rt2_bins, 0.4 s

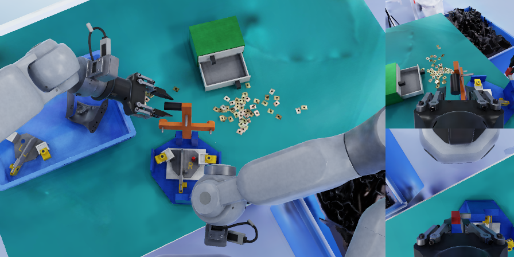R 291 -55 105, 16 -1 -99, 5 100 -1, 18. L 482 51 205, -4 -71 -70, -100 6 0, 39. Camera 115 3 1254, 29 0 -96, -2 -100 0

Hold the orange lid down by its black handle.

0 128 128 128 128 127 128 241 128 127 129 128 128 126 231
